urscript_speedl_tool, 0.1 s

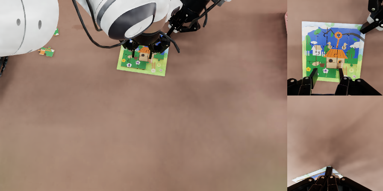R 93 848 502, -45 83 -34, 70 10 -71, 0. L 5 818 416, -6 100 -1, 99 6 -11, 46. Camera 866, 1 94 33, 100 -1 0

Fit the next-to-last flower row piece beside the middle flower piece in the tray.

speedl(in_tool([0.000, 0.000, 0.000, 0.00, 0.00, 0.00]), a=5) # right
rq_move(254) # right
speedl(in_tool([0.016, -0.123, 0.002, 0.00, -0.06, -0.60]), a=5) # left
rq_move(124) # left
